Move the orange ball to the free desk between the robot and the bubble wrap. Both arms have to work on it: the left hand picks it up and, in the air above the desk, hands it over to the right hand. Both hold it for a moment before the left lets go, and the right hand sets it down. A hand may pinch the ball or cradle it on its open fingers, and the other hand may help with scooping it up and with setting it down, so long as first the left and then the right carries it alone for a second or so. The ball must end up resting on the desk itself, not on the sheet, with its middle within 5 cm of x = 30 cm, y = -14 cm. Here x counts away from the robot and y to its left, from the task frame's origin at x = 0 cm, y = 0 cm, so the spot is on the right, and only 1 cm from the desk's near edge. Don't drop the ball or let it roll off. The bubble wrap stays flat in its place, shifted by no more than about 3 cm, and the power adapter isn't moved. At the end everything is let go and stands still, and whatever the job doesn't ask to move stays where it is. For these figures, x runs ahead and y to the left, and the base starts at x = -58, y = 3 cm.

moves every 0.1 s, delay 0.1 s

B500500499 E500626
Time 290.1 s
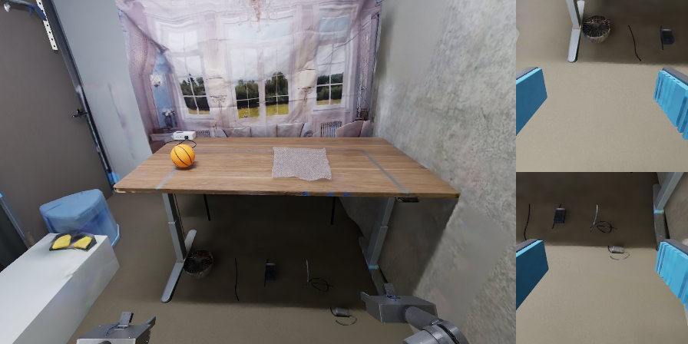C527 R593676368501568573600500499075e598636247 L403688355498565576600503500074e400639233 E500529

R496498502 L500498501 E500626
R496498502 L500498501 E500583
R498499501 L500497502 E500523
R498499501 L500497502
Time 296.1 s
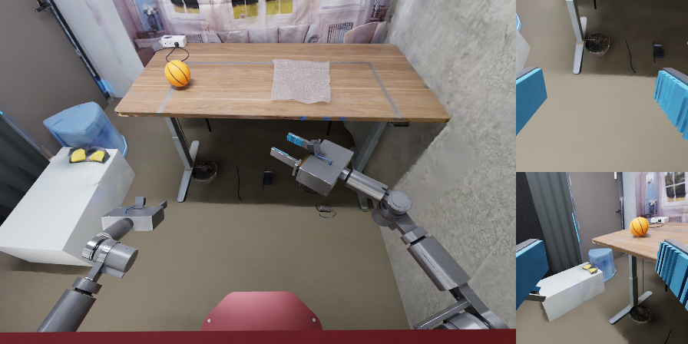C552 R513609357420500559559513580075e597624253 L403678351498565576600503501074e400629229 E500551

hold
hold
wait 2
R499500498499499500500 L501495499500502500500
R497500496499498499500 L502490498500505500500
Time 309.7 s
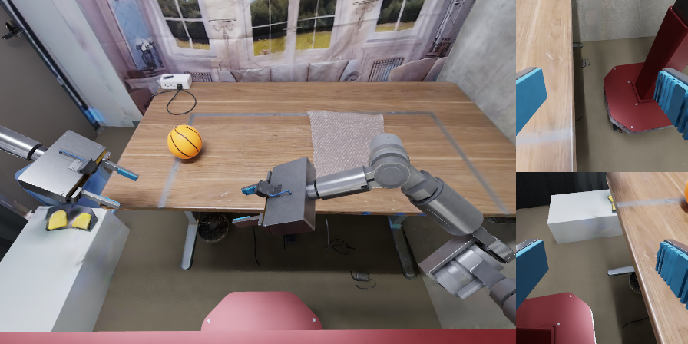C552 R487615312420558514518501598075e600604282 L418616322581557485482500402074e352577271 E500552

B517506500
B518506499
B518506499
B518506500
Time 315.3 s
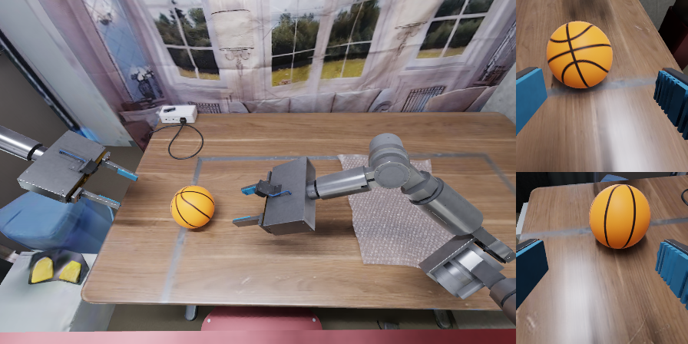C552 R487615312420558514518501598075e600604282 L418616322581557485482500402074e352577271 E500552

B517505500
B513504500
B508503500
hold
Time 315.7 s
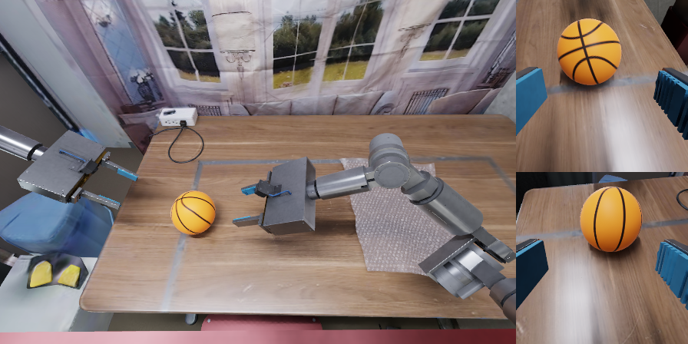C552 R487615312420558514518501598075e600604281 L418616322581557485482500402074e352577271 E500552

hold
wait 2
R500505500 L500504500
R500510501 L500510501
R500521503 L499520503
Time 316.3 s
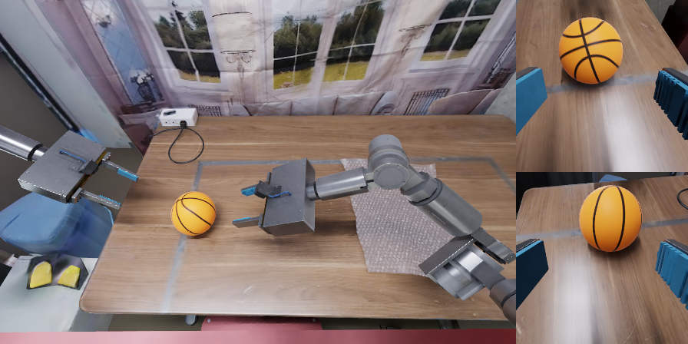C552 R486616312420558514517501599075e600605281 L418617322581557486482500402074e352578272 E500552

R500529504 L499528504
R500535505 L500535504499499500500
R500539505 L500538505
R497540505 L503539504
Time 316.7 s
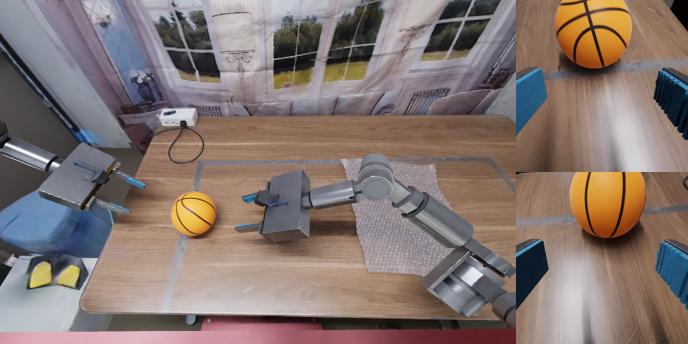C552 R486629314420558514517500599075e600609276 L418629324581557486483500401074e355582273 E500552

R493540506500501501500 L507539504
R486535506 L514536502
R481531506 L519531500
R477521505 L521522498
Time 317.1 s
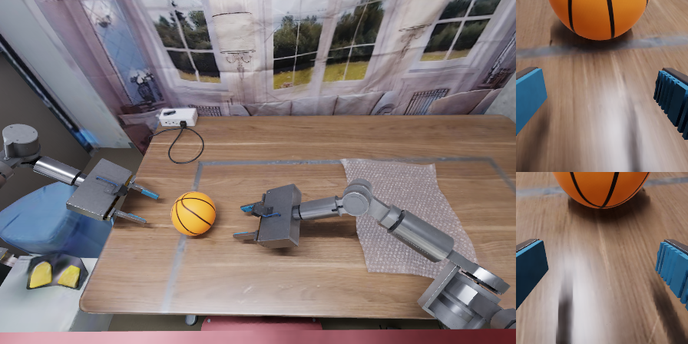C552 R483646317420558515518500598075e597614271 L422645326581557486483500401074e361589275 E500552

R476513504 L523515496e511517496
R477506503 L523507496e508515495
R479501503 L521502497
R484499503 L515500497
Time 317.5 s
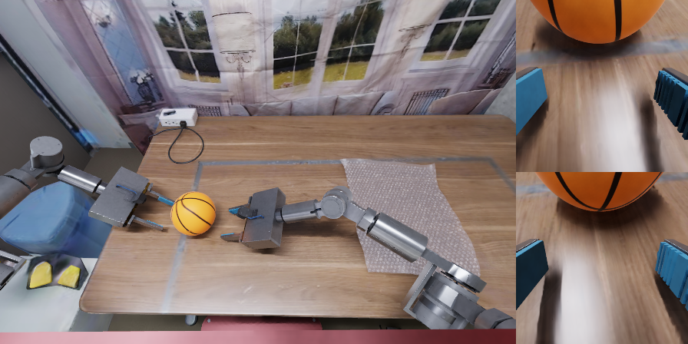C552 R473651318420558515518501598075e588614271 L431651324581557486483499401074e365595274 E500552

R489498502 L510500498
R495499501 L504500499
hold
hold
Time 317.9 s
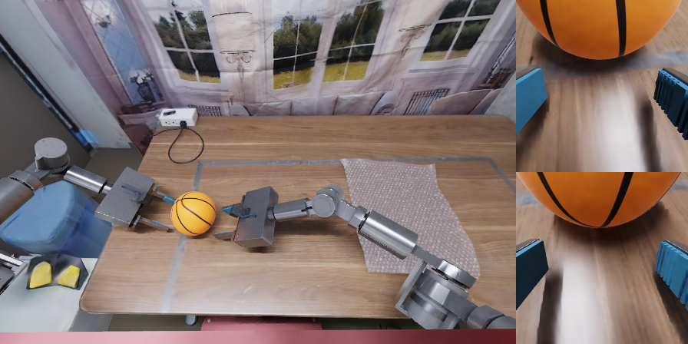C552 R469651319419557515518500598075e584613272 L435651324581557486483499401074e365596273 E500552

hold
R498500500 L502500500
R496500500 L504500499
R493499501 L507500498
R490499501 L509500498
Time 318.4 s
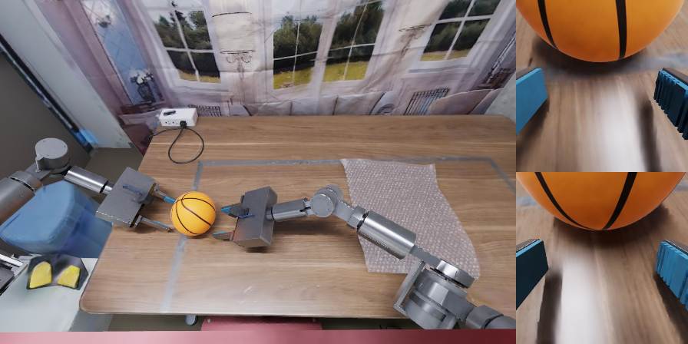C552 R468651319419557515518500598075e583613272 L436651324581557486483499401074e366596273 E500552

R489499501500500499500 L511500498
R488499502 L511500498
R489498502 L510500498
R491497501e496492508 L508499499
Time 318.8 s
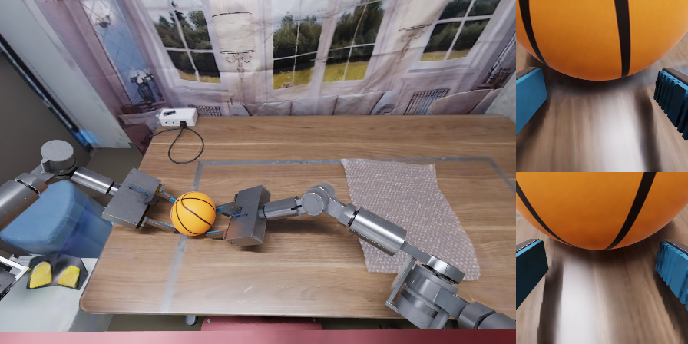C552 R464651320420558515518500598075e579611274 L440651323581557486483499401074e366597273 E500552

R495492501e501491510 L505492500
R498487501 L502487500
R502480500 L504481499
R506475500 L506476499
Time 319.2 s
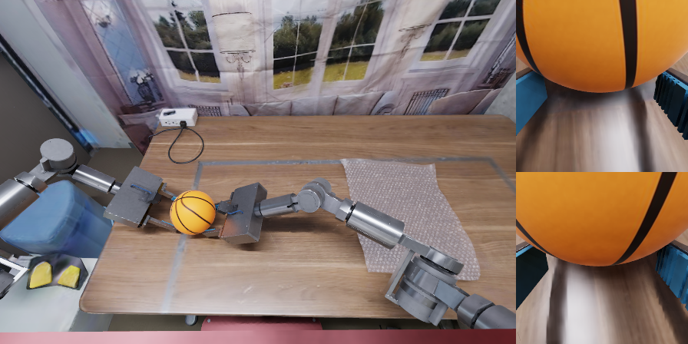C552 R462647320420559514518500598075e579608277 L442647322580558486483499401074e366597273 E500552

R512471499 L513473498500500498500
R517468498 L520472497500500496500
R522466498 L527470496499501493500
R525464498 L532469495498501491500e512509502
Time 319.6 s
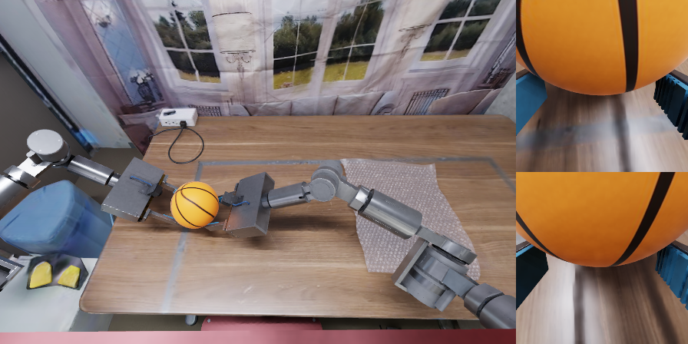C552 R467634319420559514518500598075e585605281 L448636321583554485483499401074e365596273 E500552

R528464498 L538469494498500488500e516514500
R531463497 L542469493498500485500
R532465497 L545469493497500482500
R532467497 L547469493496500480500
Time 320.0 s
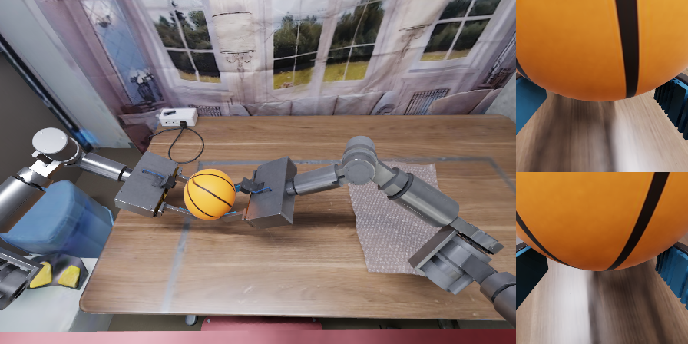C552 R480619318420559514518500598075e595601284 L464624320591538484483500401075e372601274 E500552

R532470497 L547471492496500478500
R531473497e515498498 L546472492496500477500
R529479497e511502496 L543478493496500477500
R527484497 L540481494496500477500e548523491
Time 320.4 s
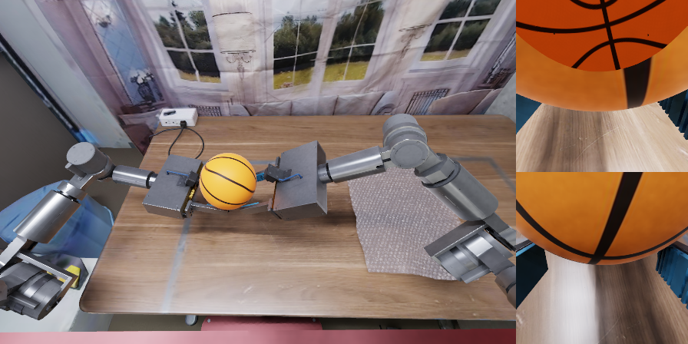C552 R493606316420558514518500598075e603598285 L484612317598506483483500401075e385610272 E500552

R523491498 L533487494496501479500e547517492
R520496498 L528492495496501481500
R515499498e504506494 L520494497497500487500
R511500499e500507494 L512496498498500492500
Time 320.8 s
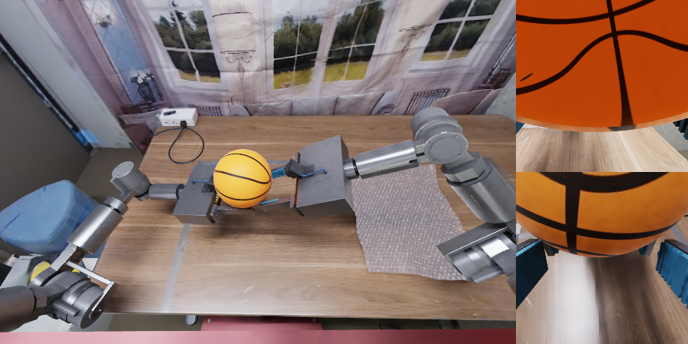C552 R502603315420558515518500598075e609599283 L498607314596476483482499402075e402617270 E500552

R512500498 L505499499500500496500
R516500497 L502498499
R520500497
R521500497
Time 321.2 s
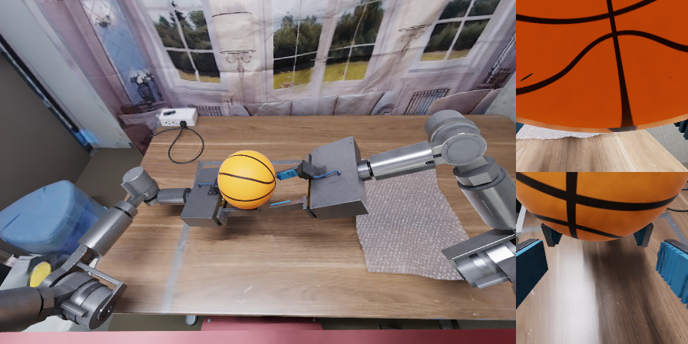C552 R508603314420558515518500598075e612601280 L500607314594471483482500402075e406617269 E500552

R517500497
R512500498
R506500499e499504497
R502500500e496504499
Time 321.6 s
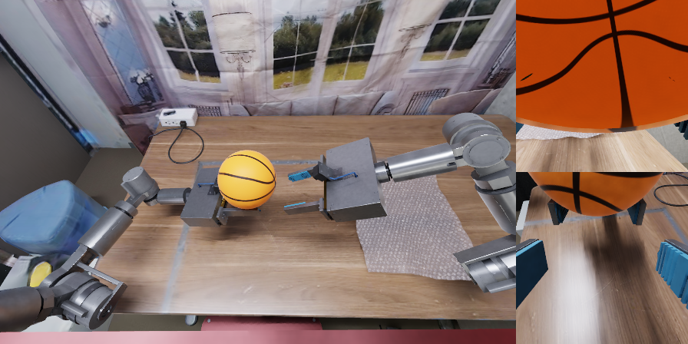C552 R514603313420558515518500598075e616602278 L500607314594471483482500402075e406617269 E500552

hold
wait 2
B500496495
B499491491
B498486487
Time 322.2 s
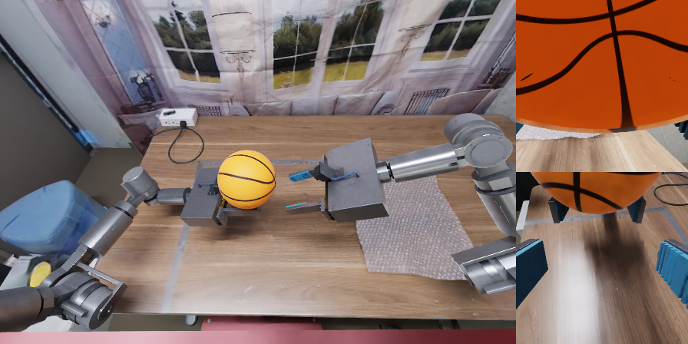C552 R514603313420558515518500598075e616603277 L500607314594471483482500402075e406617269 E500552

B498483486
B497482486
B497482485
B496482485
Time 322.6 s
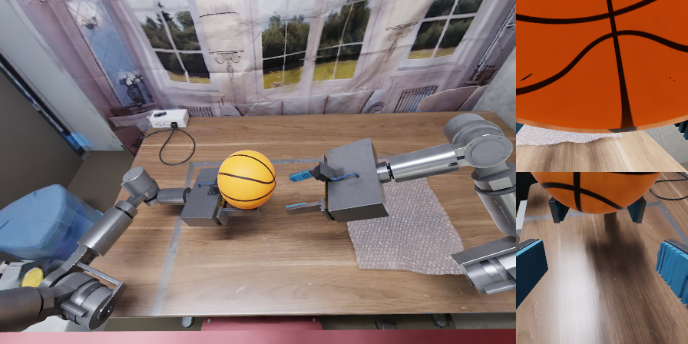C552 R514603313420558515518500598075e616603277 L500607314594471483482500402075e406617269 E500552

B496482485
B496482485
B497482486
B497482486
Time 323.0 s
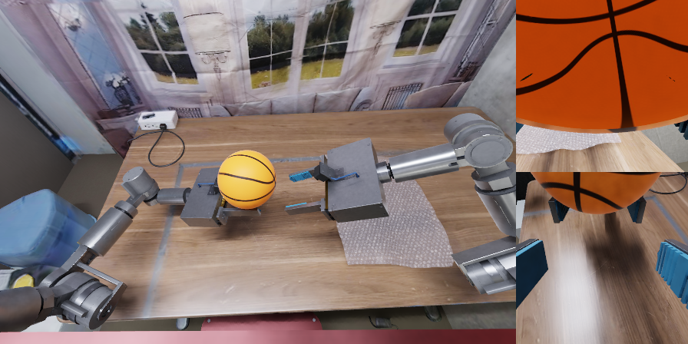C552 R514603313420558515518500598075e616603277 L500607314594471483482500402075e406617269 E500552

B497482486
B496482485
B496482485
B496482485
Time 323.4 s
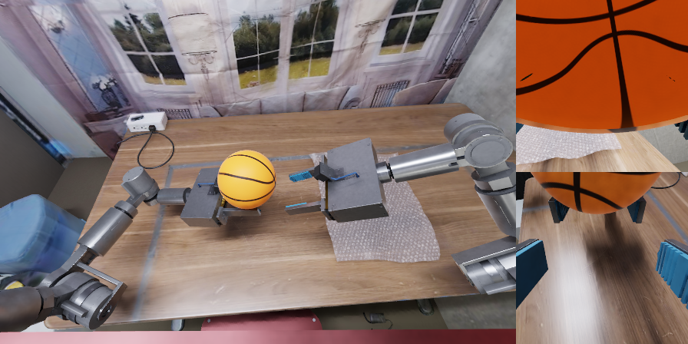C552 R514603313420558515518500598075e616603277 L500607314594471483482500402075e406617269 E500552

B497482485
B497483485
B497483485
B496483485
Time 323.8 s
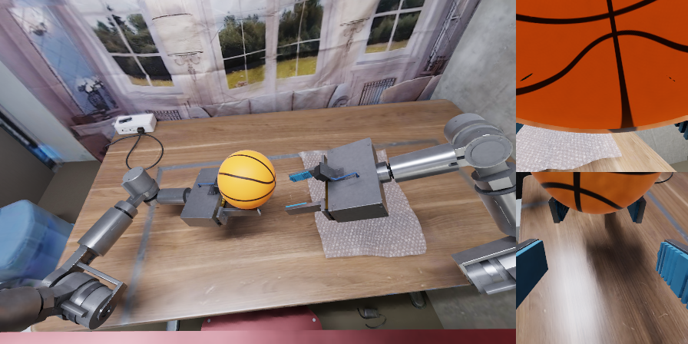C552 R514603313420558515518500598075e616603277 L500607314594471483482500402075e406617269 E500552

B496482485
B496482486
B497482486
B497482485
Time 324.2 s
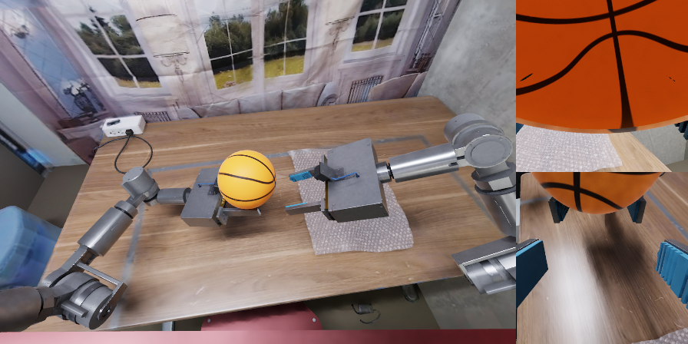C552 R514603313420558515518500598075e616603277 L500607314594471483482500402075e406617269 E500552

B497482485
B497482485
B496482485
B496482486
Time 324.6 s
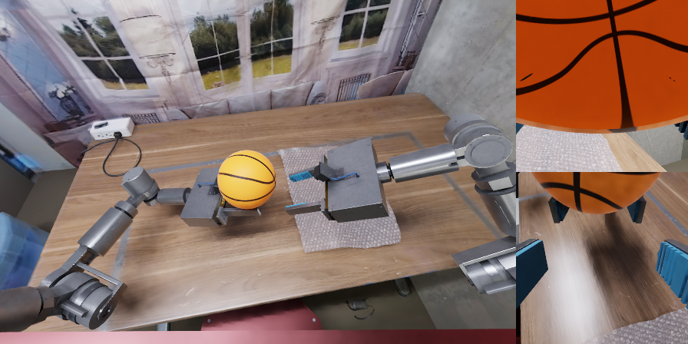C552 R514603313420558515518500598075e616603277 L500607314594471483482500402075e406617269 E500552

B496482486
B497482485
B497482485
B497482485
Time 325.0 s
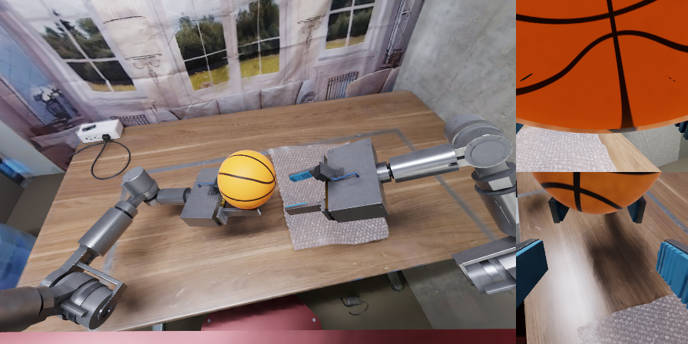C552 R514603313420558515518500598075e616603277 L500607314594471483482500402075e406617269 E500552

B497482485
B497482485
B497482485
B496482486
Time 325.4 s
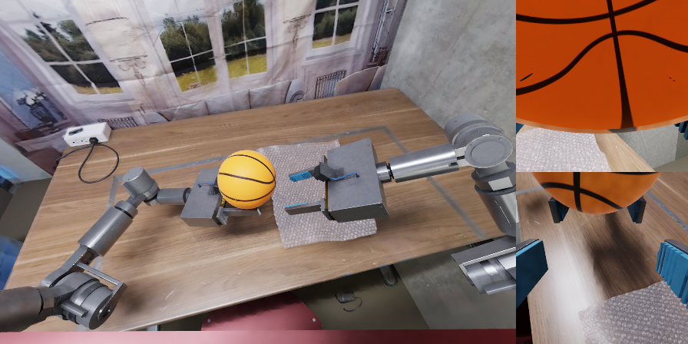C552 R514603313420558515518500598075e616603277 L500607314594471483482500402075e406617269 E500552

B496482486
B496482486
B497482485
B497482485
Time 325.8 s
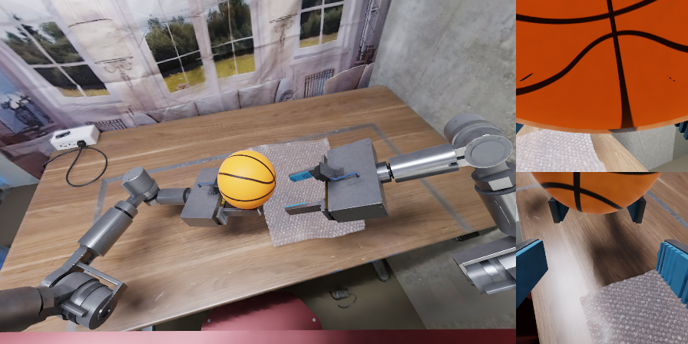C552 R514603313420558515518500598075e616603277 L500607314594471483482500402075e406617269 E500552

B497482485
B498487489
B498492494
hold
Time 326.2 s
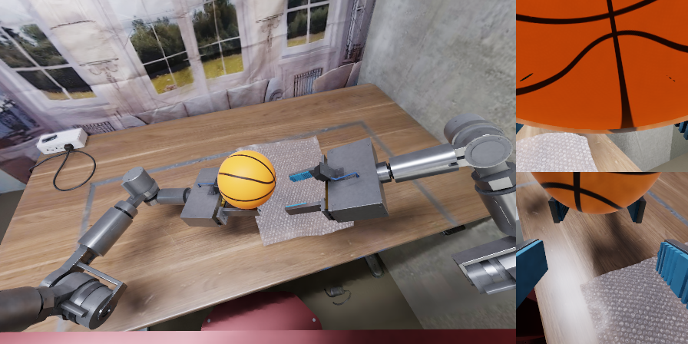C552 R514603313420558515518500598075e615603277 L500607314594471483482500402075e406617269 E500552

hold
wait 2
R496499501 L500499500
R491498501 L500498500
R485496502 L500496501
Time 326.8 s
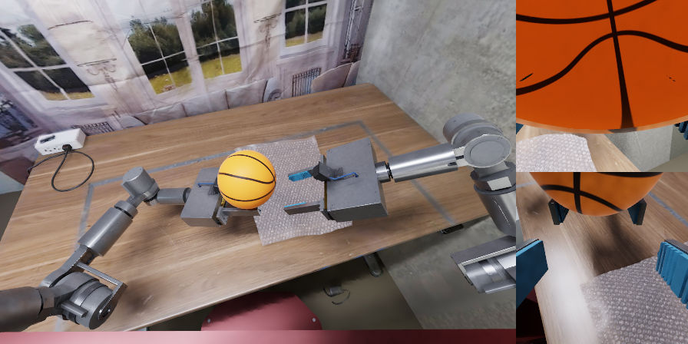C552 R513603313420558515518500598075e614602278 L500607314594471483482500402075e406617269 E500552

R481494504 L500494501
R480492504 L500493500
R482491503 L500492500
R488491502500499501500e484500505 L498491500500500503500
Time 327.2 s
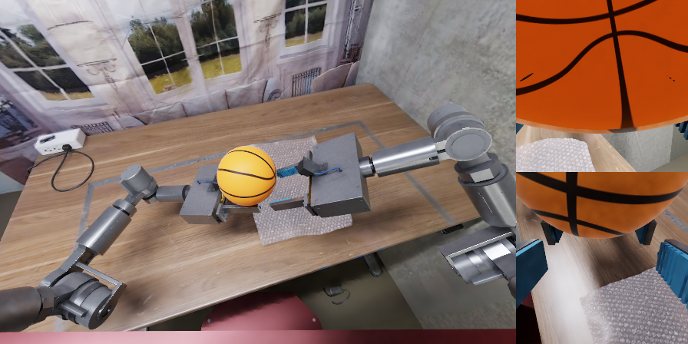C552 R506600314420558515518500598075e609601282 L500604314594471483482500402075e405617269 E500552

R493491501500499502500e487504501 L497491501500500507500
R494493500501500505500 L494492501502499512500
R494494501502500507500 L492493501504499517500
R493495501501500509500 L490493502505500519500
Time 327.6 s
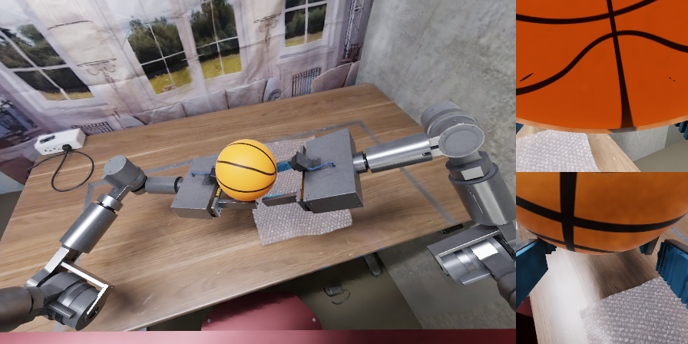C552 R502597315417554515518500598075e605603282 L498600314597484483483498402075e398615270 E500552

R491495501501500510500 L489492503505500520500
R491496501502500512500 L489491502504500519500
R491496502502500513500 L489491502504500518500
R492496501501500511500 L491492502504500514500e490478517
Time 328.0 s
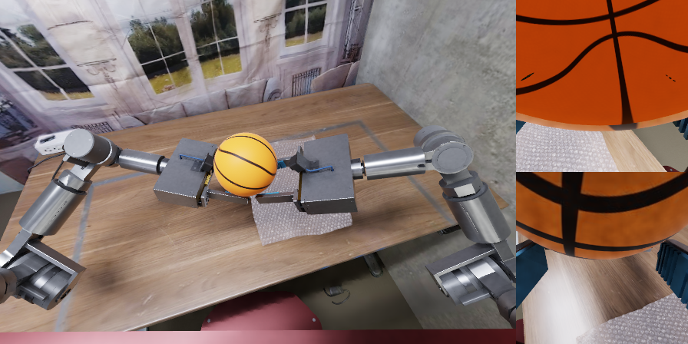C552 R499595315409539516517499599075e604609275 L494597315598514483483498401075e387607278 E500552

R493496501501500509500 L493493502503500511500e496483513
R496497500500501506500 L496494501501500507500
R499497500 L498496501
R499498500500500501500 L499498500
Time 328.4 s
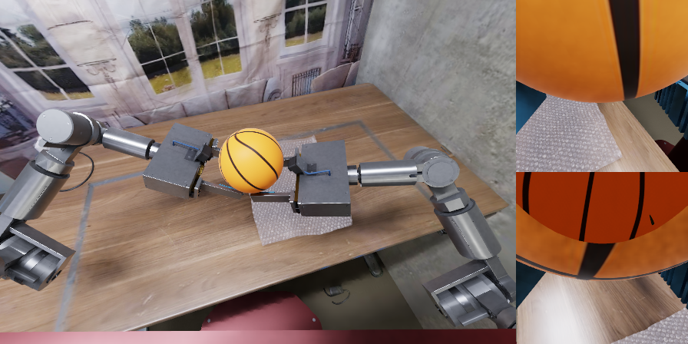C552 R497594316406529517518501598075e603615269 L491594316595527484483499401075e384600283 E500552

L499499500501500501500
R497500501501500505500 L497499501501500505500
R494501501502500510500 L495498501501500508500
R492501501502500514500 L493497501502500511500
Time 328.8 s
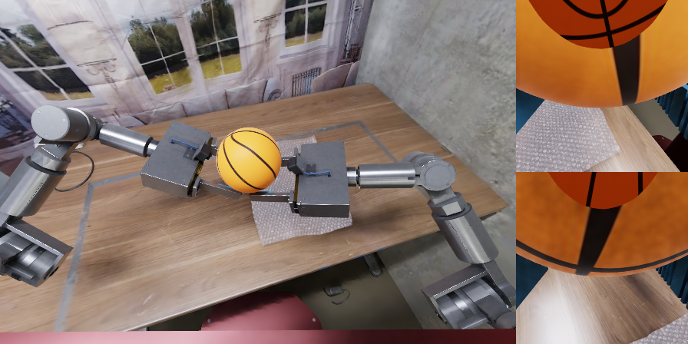C552 R495594316404524517517499598075e601617266 L490594316593532484483499401075e383597285 E500552

R490500501502500516500 L491496502503500512500
R489499502502500519500 L491494502503500512500
R489498502502500521500 L491494502502500511500
R490497501501500520500 L492494502502500509500
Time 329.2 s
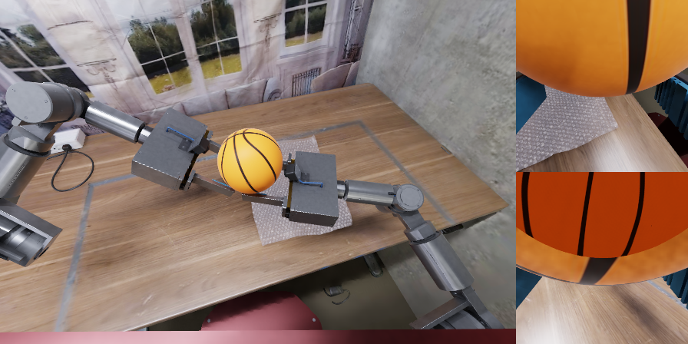C552 R491594316401498517517498599075e593624253 L487592316586548485483499401075e381587290 E500552

R490496501501500519500 L494494501502500508500
R493496501501500514500 L495495501502500505500
R495496500500499510500 L495496501501500503500
R498498500500500505500 L489498502
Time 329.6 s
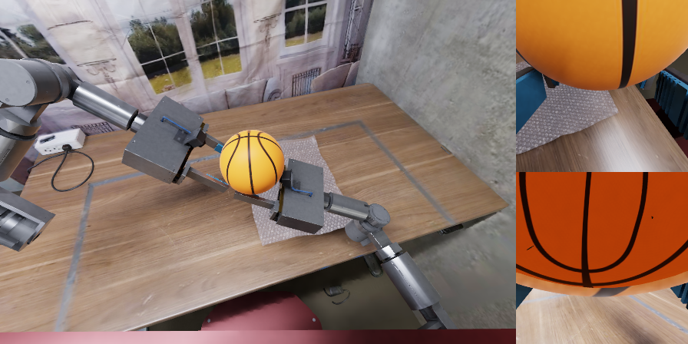C552 R488593317405475517517500598075e581627245 L484590317581556486483500401075e381581293 E500552

Re508500502 L484499503
Re513500504 L481500504
L479500504
L483500503
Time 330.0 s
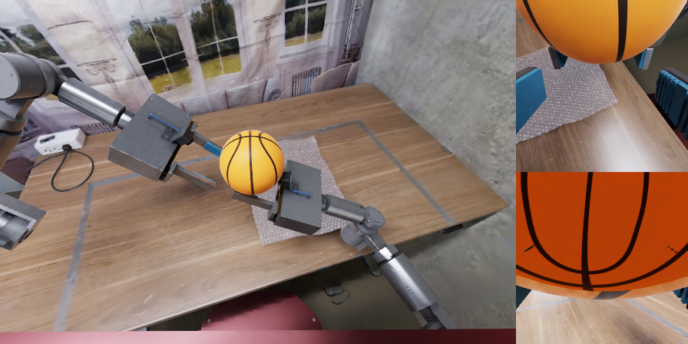C552 R488593317405472517517501598075e582627245 L477590318581557486483500401075e377579292 E500552

L488500502
L494500501
hold
hold
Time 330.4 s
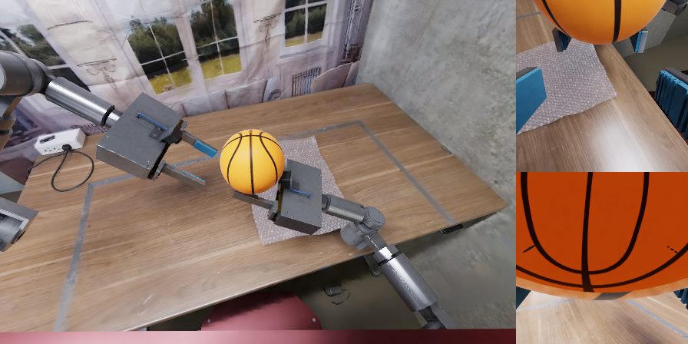C552 R488593317405472517517501598075e582627245 L473590319581557486484500401075e375579290 E500552

hold
hold
R503500499 L503500499
R505499498501499500500 L505499498
R510500496 L509499496
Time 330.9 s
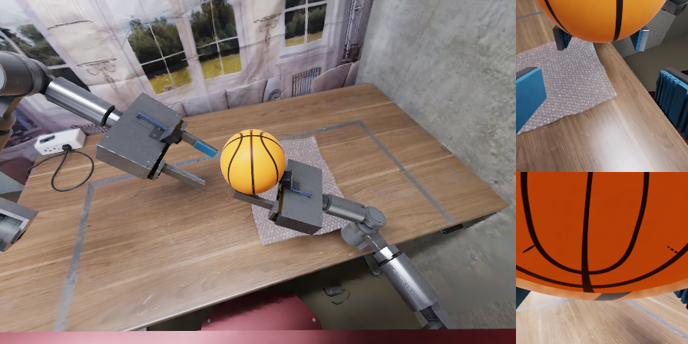C552 R488593317405472517517501599075e583627245 L473590319581557486484500401075e375579290 E500552

R513500495500498500500 L513500493500498501500
R518500493500497500500e518500500 L518500490
R521500491500497500500e521500499 L521500489500498500500
R524501490500497500500 L529500487500497500500
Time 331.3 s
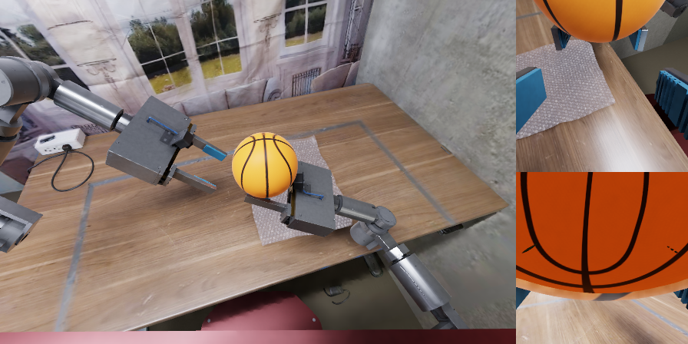C552 R495593314405472513514500599075e588627245 L480590315581558488486499401075e377580291 E500552

R527500489500496500500 L535500486501496500500
R529500488500496500500 L543500484501496500500
R530500487500496500500 L549500483500496500500
R531500486500496500500 L550499483500497500500
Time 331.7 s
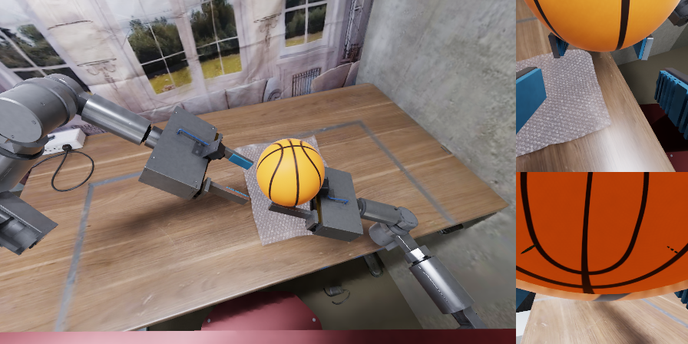C552 R506593309404472508508500600075e596627243 L496591310581559493493499400075e386582294 E500552

R531500487500496500500 L550499484501497500500
R532501487500495497500 L543499484501496500500e545513502
R534502487500495493500 L536499485501496499500e543517497
R536507488500496487500 L531503486500496499500
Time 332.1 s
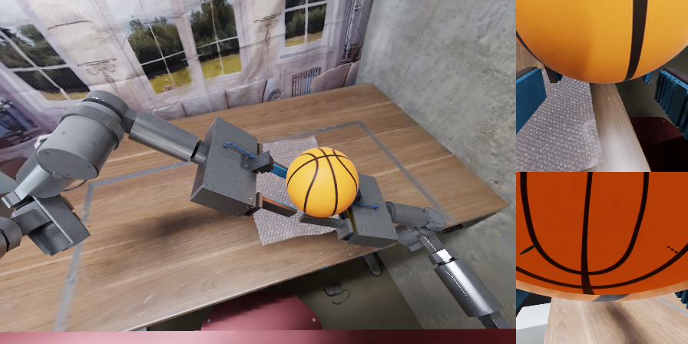C552 R520593303403475501501500600075e607625241 L515590303581559499499500400075e403585297 E500552

R536512489500497482500 L528508486500497500500
R536520490501497478500 L525517488500497500500e530523486
R536526491501497475500 L523524489500497500500e529531480
R534531494502498475500 L519532490
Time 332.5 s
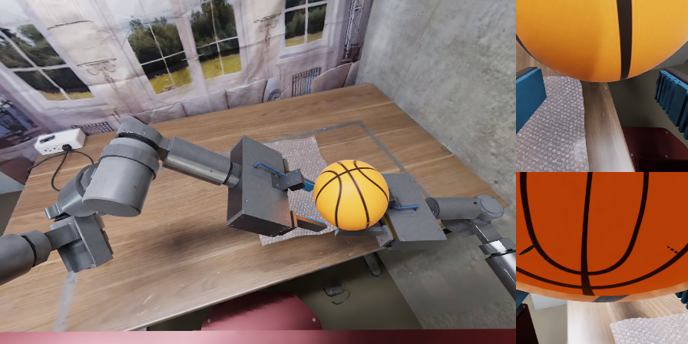C552 R535599299400502496496501600075e624618243 L527596298581558503504500400075e415593293 E500552

R532535496502498476500 L516537492500498500500
R526538497501498478500 L511542495e509536470
R522539499502499479500 L507544496e507538464
R516540500502500482500 L503545497
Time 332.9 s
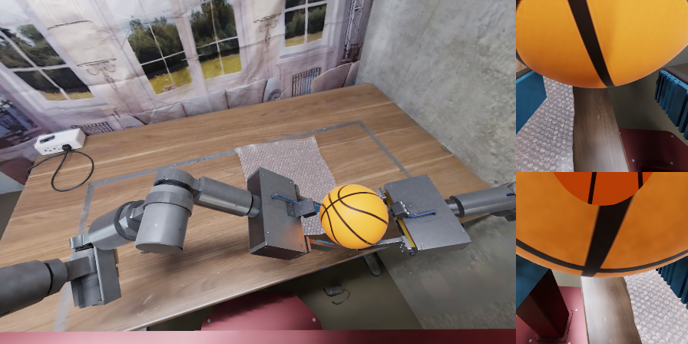C552 R547615297407536494493500600075e636610245 L532612295581559505506501400075e420606283 E500552

R512539501501500485500 L501545499
R509537500500500489500 L500545499e498526467
R508536500500500491500 L500543499e503526463
R505534501500500494500 L500538499
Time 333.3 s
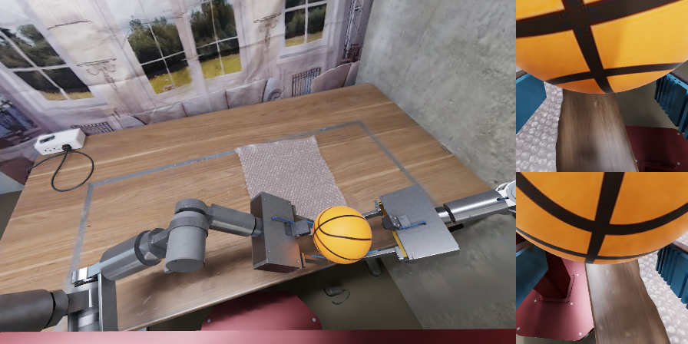C552 R552631297416554494493500600075e638608245 L533632295581559505505501400075e419617271 E500552

R503531500 L500534500
R501527500 L500528500e503511477
R500523500 L500523499e507511476
R500515499500500499500 L500515499
